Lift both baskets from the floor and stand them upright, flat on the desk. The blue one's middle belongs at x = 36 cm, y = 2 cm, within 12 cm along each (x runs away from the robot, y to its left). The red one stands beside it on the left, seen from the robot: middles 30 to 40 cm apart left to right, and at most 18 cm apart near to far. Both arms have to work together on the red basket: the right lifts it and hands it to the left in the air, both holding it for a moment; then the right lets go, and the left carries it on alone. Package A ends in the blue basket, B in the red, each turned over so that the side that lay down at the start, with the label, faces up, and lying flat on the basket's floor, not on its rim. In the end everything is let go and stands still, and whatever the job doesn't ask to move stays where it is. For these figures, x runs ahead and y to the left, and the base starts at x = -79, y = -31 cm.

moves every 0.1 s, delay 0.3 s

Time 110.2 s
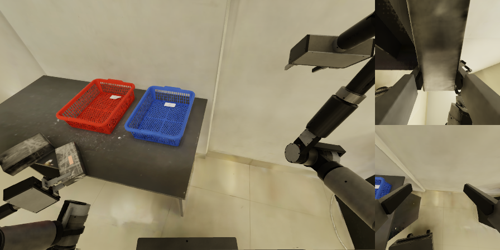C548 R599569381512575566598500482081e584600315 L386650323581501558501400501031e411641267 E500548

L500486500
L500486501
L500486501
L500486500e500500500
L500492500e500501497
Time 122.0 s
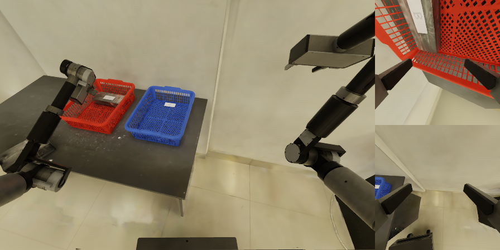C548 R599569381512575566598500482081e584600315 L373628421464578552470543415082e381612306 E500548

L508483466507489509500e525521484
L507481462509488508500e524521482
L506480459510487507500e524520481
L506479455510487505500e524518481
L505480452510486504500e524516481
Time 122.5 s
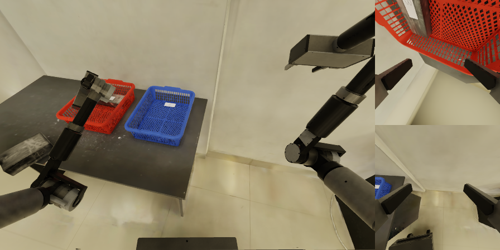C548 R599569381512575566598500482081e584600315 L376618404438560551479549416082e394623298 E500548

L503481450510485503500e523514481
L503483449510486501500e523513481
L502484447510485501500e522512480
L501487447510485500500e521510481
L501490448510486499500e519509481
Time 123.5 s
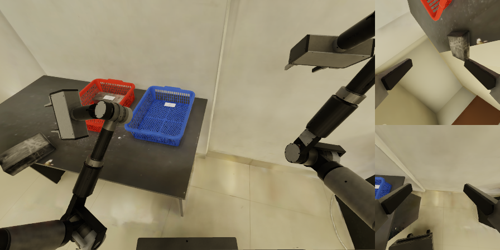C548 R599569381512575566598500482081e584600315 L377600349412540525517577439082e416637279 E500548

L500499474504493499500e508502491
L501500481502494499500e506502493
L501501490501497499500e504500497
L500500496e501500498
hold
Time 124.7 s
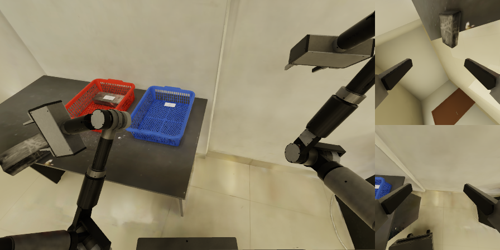C548 R599569381512575566598500482081e584600315 L378599332410540514529582451082e421640272 E500548

L476515501506498508500e486513472
L472518501508499509500e482514464
L470521500508500510500e481514459
L469523499509502511500e479512455
L468526498509504510500e477510450
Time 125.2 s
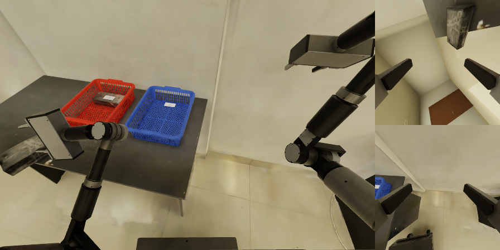C548 R599569381512575566598500482081e584600315 L367605333405527515519591463082e415644260 E500548

L468528498509505509500e476507449
L470529497509507509500e475504447
L472531496508510507500e475500445
L474533494507511505500e476496445
L477533493506512503500e476492448
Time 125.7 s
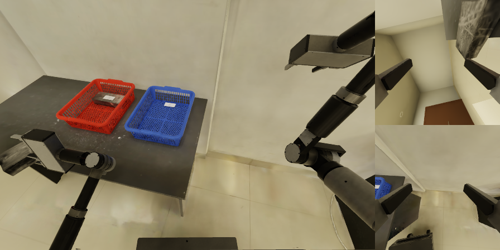C548 R599569381512575566598500482081e584600315 L351619335404505528499598482082e403649234 E500548

L480534492505512501500e477489450
L482533490504512500500e479487454
L485532489503512499500e480485457
L487529488502510497500e482485464
L490525489500509497500e485486470
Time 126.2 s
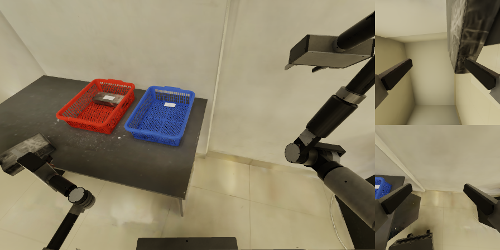C548 R599569381512574566598500482081e584600315 L340637332414496550493600497082e391646208 E500548

L493520491500508497500e488487476
L495515492500505497500e492490483
L496508495e495494491
L498503498e498498497
hold
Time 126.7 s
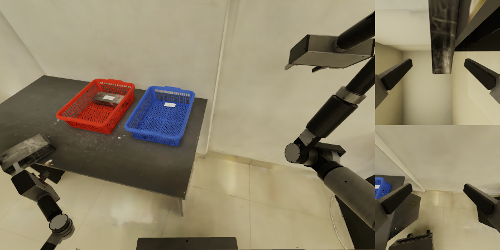C548 R599569381512574566598500482081e584600315 L335649328423499563499600500082e383640193 E500548

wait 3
L495499504
L491499507
L489499508
L489499509
L489499509
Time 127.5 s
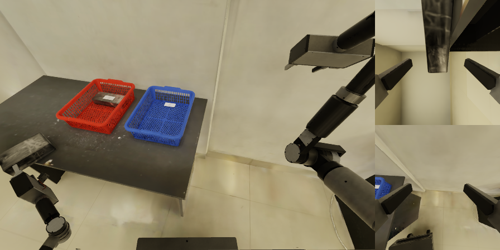C548 R599569381512574566598500482081e584600315 L333650329423500564499600500082e381639193 E500548

L489499508
L489499508
L489499508
L489499508
L489499509
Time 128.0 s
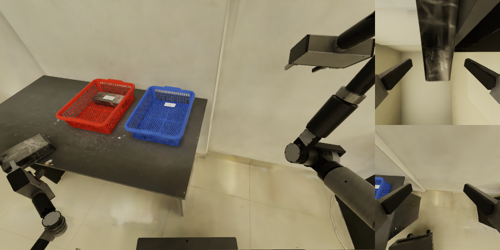C548 R599569381512575566598500482081e584600315 L327650333423500564499600500082e378640197 E500548

L489499509
L490499508
L494499504
L498499501500501500460
L500499500500501500460
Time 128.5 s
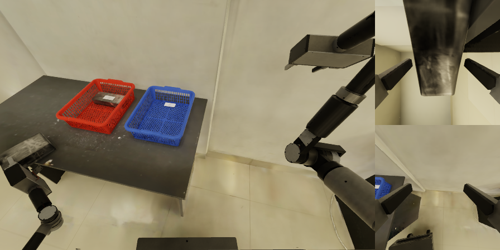C548 R599569381512575566598500482081e584600315 L321651338423500564499600500082e375640201 E500548

L500500500500500500460
L500500500500500500460
L500499500500500500460
L500499500500500500460
L500499500500500500460
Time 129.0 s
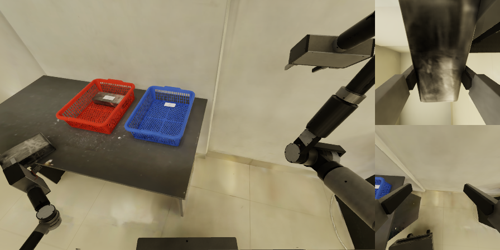C548 R599569381512575566598500482081e584600315 L320651338424500564499600499045e374640201 E500548

L500494500
L500488500
L500485500
L500485500
L500486500
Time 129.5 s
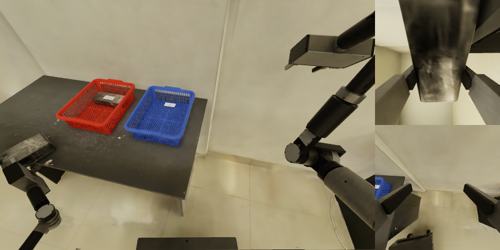C548 R599569381512575566598500482081e584600315 L321648338424500565500600499045e374640201 E500548

L500486500
L500486500
L500486500
L500492500
L500498500
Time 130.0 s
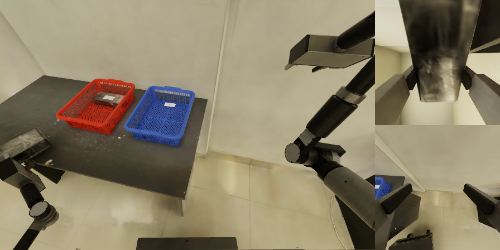C548 R599569381512575566598500482081e584600315 L321641338424500564499600499045e374640201 E500548

hold
hold
L498495503501498499490e503503506
L496484511504494496490e511510524
L495470521508490492490e521518547
L498461531510488488490e529520568
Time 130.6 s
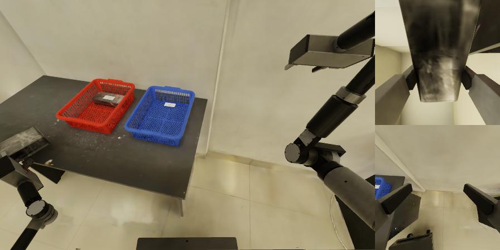C548 R599569381512575566598500482081e584600315 L320639339423500563500600499045e376641206 E500548

L504457537511489484490e534515583
L512455542510492481490e537507590
L519455543508495480490e536496590
L524457541508499482490e533488580
L523462535507502486490e526485562
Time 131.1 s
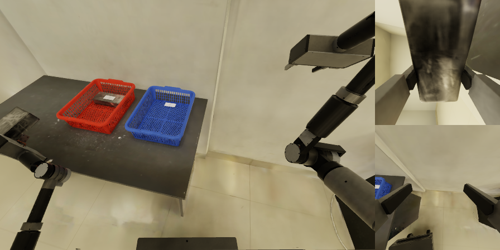C548 R599569381512575566598500482081e584600315 L320620354413513547523596516045e389647236 E500548

L516476521504502492490e515489537
L506489508502501498490e506495514
L501497502
hold
hold
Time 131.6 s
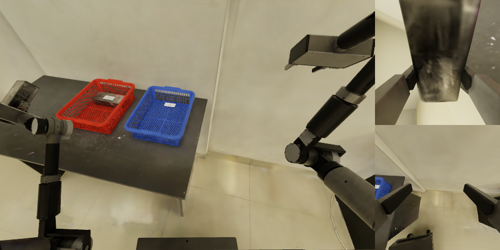C548 R599569381512575566598500482081e584600315 L329605368417527549543587523045e401644265 E500548

hold
L501500501e501499502
L504500504501500498490e501499503
L508500509504501496490e500498505
L513500515506502495490e500498505
L517501518507503493490e500497507
L520500522509503492490e501497508
L524500525510503490490e501496510
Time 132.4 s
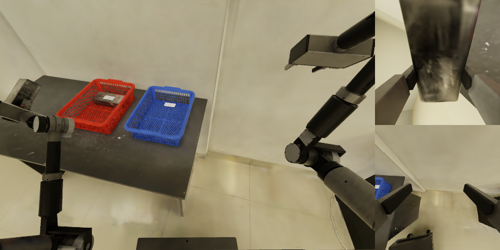C548 R599569381512575566598500482081e584600315 L332606372419529552548583527045e402643267 E500548

L529500528511504489490e501495511
L533498529512504487490e501495512
L537499531512504485490e501494514
L540497532513504485490e501493514
L544497532512504484490e501493514
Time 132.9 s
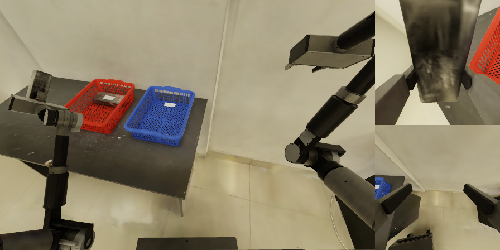C548 R599569381512575566598500482081e584600315 L347607385430534563566564539045e402641272 E500548

L548497532512505482490e501492516
L550495531512505481490e502491516
L552496529510504480490e502490517
L556495528510503479490e502489519
L557494526509503478490e502489518
